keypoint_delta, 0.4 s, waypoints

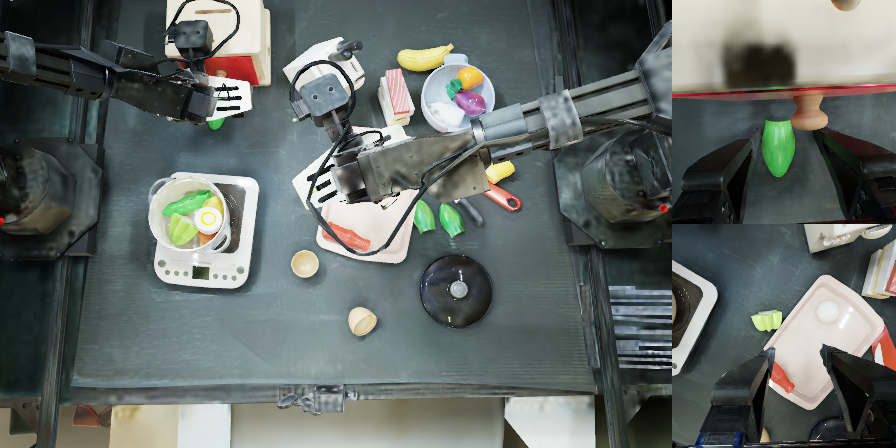R 2 669 231, -17 92 36, 89 -1 46, 43. L -211 793 395, 3 90 44, 100 -5 4, 51. Camera 806, -1 97 22, 100 1 0

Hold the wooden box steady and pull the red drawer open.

R500501500497500499505499503 L486503501500503499492501497
